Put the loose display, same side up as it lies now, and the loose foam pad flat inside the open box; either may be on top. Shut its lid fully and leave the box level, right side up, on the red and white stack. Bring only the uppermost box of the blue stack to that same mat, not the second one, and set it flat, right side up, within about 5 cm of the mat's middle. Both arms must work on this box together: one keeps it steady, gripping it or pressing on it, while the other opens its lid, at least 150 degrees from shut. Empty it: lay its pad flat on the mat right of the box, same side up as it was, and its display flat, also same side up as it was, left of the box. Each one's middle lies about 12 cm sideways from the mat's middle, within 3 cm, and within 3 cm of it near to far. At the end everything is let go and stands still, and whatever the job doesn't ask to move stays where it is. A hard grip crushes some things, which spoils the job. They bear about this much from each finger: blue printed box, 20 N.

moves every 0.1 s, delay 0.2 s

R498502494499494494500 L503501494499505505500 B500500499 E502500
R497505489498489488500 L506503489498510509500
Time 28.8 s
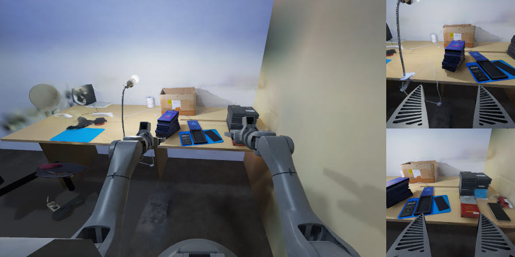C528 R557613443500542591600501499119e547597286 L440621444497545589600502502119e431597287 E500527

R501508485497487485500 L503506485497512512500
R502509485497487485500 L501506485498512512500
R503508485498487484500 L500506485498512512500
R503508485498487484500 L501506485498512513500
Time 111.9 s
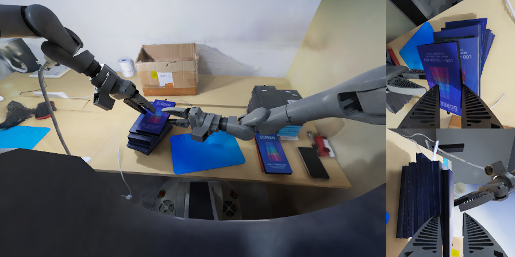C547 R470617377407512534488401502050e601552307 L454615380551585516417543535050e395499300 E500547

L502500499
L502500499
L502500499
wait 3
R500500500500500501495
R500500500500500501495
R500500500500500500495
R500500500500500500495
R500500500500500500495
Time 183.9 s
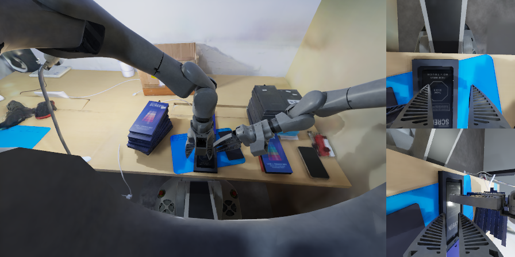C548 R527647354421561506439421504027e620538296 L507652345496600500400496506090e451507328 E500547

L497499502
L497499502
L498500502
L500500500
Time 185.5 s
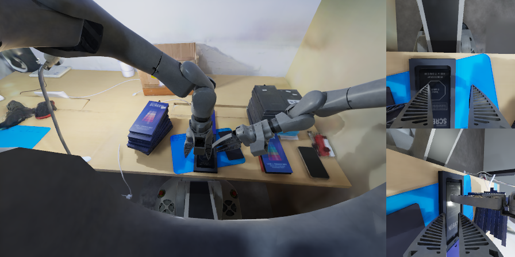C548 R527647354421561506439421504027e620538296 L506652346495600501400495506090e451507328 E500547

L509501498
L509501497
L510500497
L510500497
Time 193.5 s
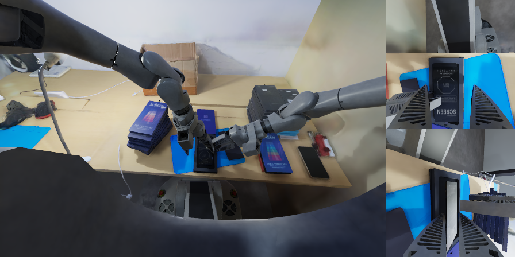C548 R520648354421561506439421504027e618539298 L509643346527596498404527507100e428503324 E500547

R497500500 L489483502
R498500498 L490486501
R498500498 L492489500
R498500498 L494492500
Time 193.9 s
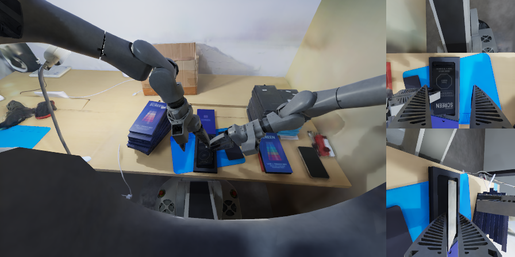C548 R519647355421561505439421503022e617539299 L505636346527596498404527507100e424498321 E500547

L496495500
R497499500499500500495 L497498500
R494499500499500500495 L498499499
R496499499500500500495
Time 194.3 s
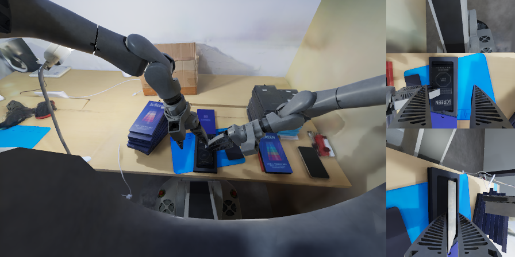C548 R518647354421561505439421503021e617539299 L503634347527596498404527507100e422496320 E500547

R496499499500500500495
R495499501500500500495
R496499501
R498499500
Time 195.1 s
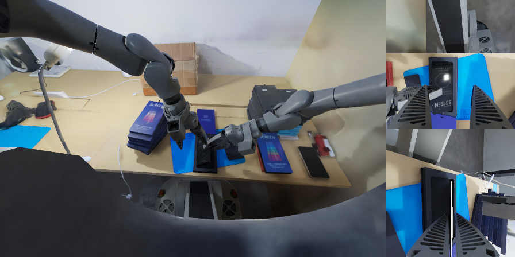C548 R515647354421561505439421504012e617539300 L503633346527596498404527506100e422496320 E500547

R500500501500500500494
R500500501500500500494
hold
hold
hold
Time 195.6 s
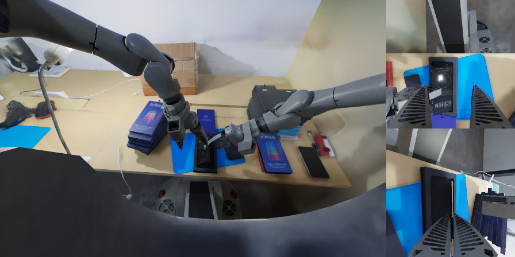C548 R515646354421561505439421504003e617539300 L503633346527596498404527506100e421496320 E500547

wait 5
L490490499502498500500
L479480498504496499500
L480479503505495499500
R500494500 L479477505505495499500
R500488500 L475475504506495499500
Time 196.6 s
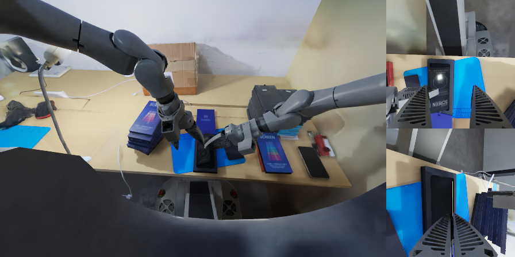C548 R516647354421561505439421504003e617539300 L498629344527596501404527504100e415493315 E500547

R500488499 L479477505506496499500
R494489499500499499500 L480477505505496499500
R487488499 L475475504506495499500
R486489500500498499500 L479477504505496498500e470503466
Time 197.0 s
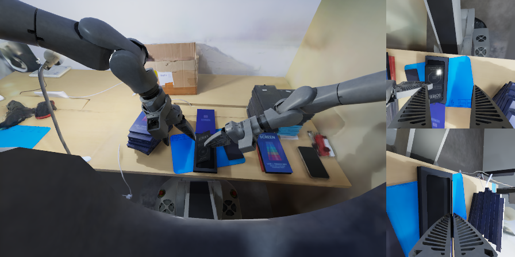C548 R515643355421561505439421503003e617537300 L489621344528596508404528500100e403490305 E500547

R479495501500497498500 L480476504505496498500
R469499501500496497500 L475475502505496499500
R471500500500496498500 L479477502505497499500
R470500502500496497500 L490487504504498499500
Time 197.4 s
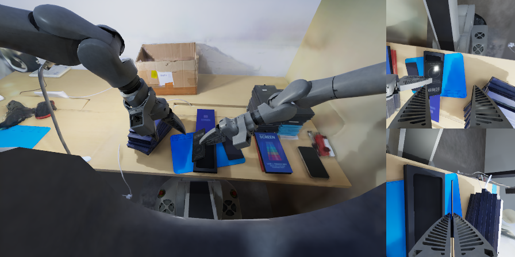C548 R508640355423563503437423502003e615536303 L480612344529595515405530496100e393491293 E500547

R468502502500496496500 L497496503
R472501500500496497500 L499499503e503493501
R476503500500497498500 L499500503e504490503
R479505500500497498500e483508509 L500496508
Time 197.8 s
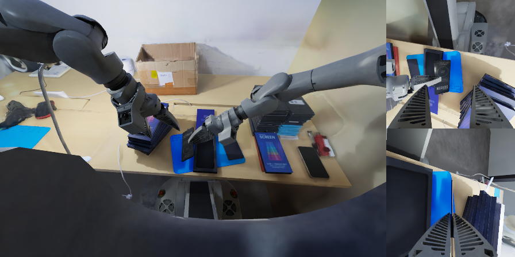C548 R496639357425567499433425499003e607536310 L476608343529594518405531494100e387492284 E500547

R481505498499497498500 L500497507
R486507495499498498500 L499500503
R491508496499499498500
R496510498500500498500 Le505490503
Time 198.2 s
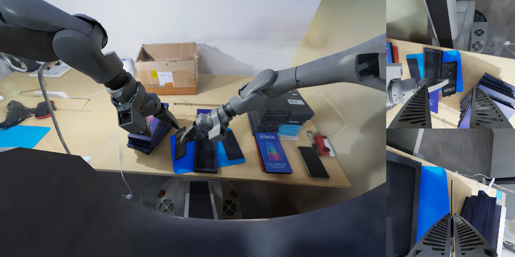C548 R488640358427569497432427496003e601538314 L476607344529594519405531495100e388490285 E500547

R498510499 Le505489503
R499506499 L500496504
R500507499500500499500
R500508499 L500502498
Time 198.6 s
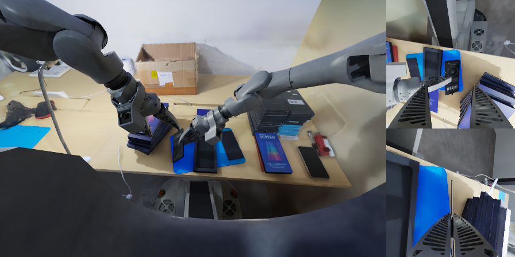C548 R486643357429570496430428496003e598539315 L476607344529594519405531495100e389488285 E500547

R500510499500500498500 L500501499e505490503
R501510499 Le506489503
R501507499 L500497502
R501504498
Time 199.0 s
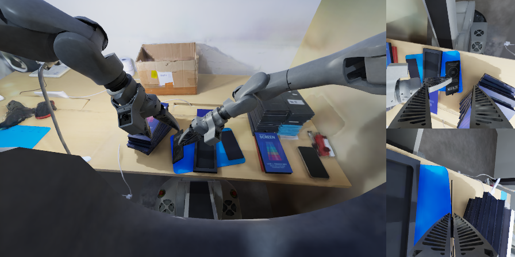C548 R486645357430571497429429496003e597539315 L476608344529594519405530495100e390487285 E500547

R501503499 L500502498
R501503498 L500501499
R502503498
R502503498
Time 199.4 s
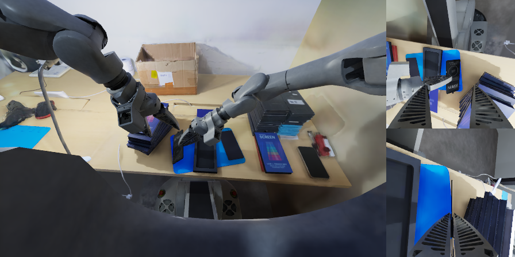C548 R486645358430571497429430496003e597540315 L476608344529594519405530495100e390486285 E500547

R502503499
R501502499
hold
hold
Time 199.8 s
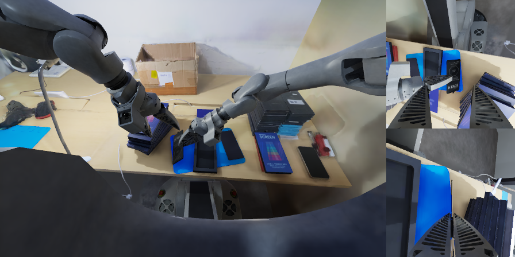C548 R486646357430571497429430496003e597540315 L476608344529594519405531495100e391485286 E500547

hold
R503497500500499500528
R506493500500499500528
R507497500500500500516
R507502501
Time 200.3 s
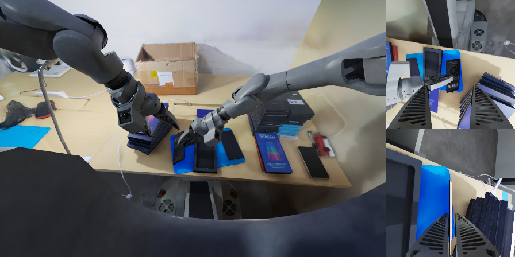C548 R486645357430571496429430496021e597540315 L476608344529594519405531495100e391485286 E500547

R507506500
R508509500
R508509499
R509509499
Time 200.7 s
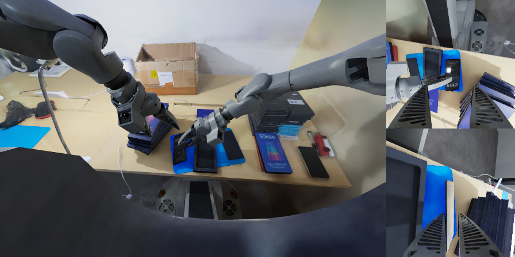C548 R489646358430571497429430496029e599540314 L476608344529594519405531495100e391485286 E500547

R510506499
R511504499
R512495500
R513488500
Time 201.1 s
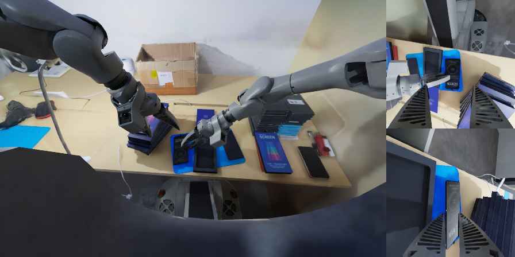C548 R492649358430571497429430496029e599541313 L476608344529594519405531495100e391485286 E500547

R513478501
R514473501
R520466498
R526463495
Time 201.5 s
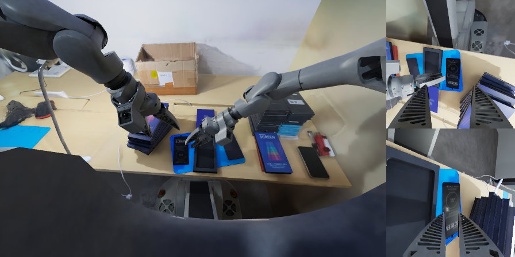C548 R497644358430571497429430496029e604537312 L476608344529594519405531495100e391485286 E500547

R533460493
R536459491
R523474496
R509490501e506500494
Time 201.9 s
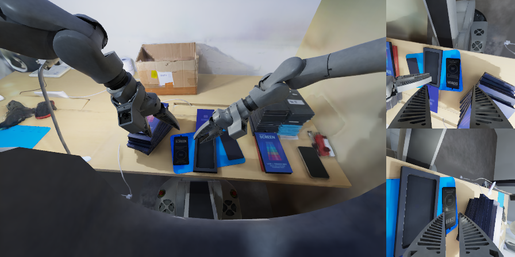C548 R508631354430571496429430496029e613529307 L476608344529594519405531495100e391485286 E500547

R502498500e501504499
R500500498
hold
hold
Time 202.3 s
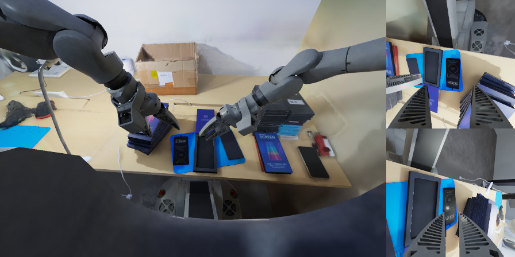C548 R512626354430571497429430496029e617527303 L476608344529594519405531495100e391485286 E500547

hold
hold
hold
hold
hold
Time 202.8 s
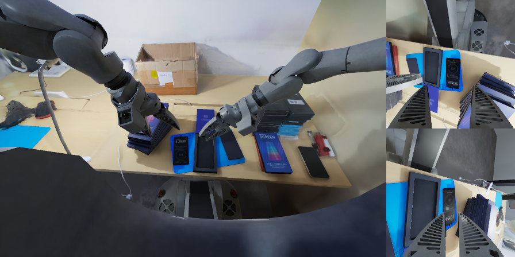C548 R512626354430571497429430496029e617527303 L476608344529594519405531495100e391485286 E500547

hold
hold
hold
hold
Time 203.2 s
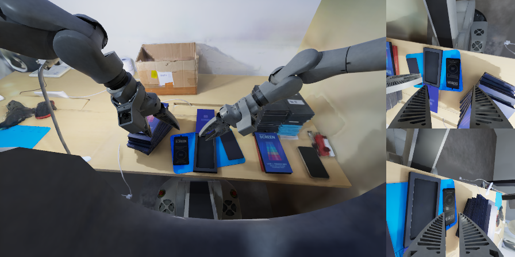C548 R512626354430571497429430496029e617527303 L476608344529594519405531495100e391485286 E500547

hold
hold
hold
hold
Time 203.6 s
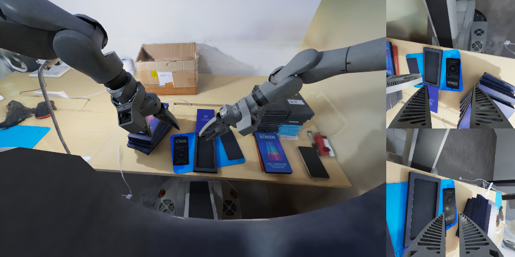C548 R512626354430571497429430496029e617527303 L476608344529594519405531495100e391485286 E500547

hold
hold
hold
hold
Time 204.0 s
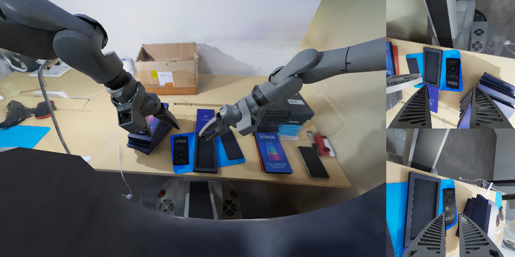C548 R512626354430571497429430496029e617527303 L476608344529594519405531495100e391485286 E500547

done
